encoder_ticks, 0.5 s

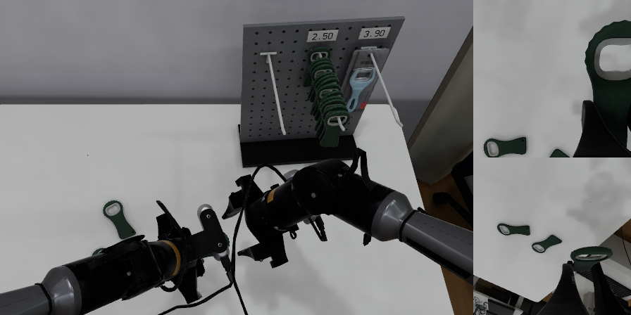R joints 43 96 -70 24 46 92, 250 11 228, 6 48 -88, -88 -38 -27, 58. L joints -49 83 -40 22 27 4, 233 91 171, 38 -23 -90, -88 -38 -27, 29. Camera 7 23 844, 53 -1 -84, -1 -100 1
2539,3145,1256,2316,2569,3100,58,1490,2996,1589,2298,2355,2091,29

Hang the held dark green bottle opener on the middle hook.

2594,3237,1258,2334,2453,3113,58,1490,2996,1589,2298,2355,2091,17
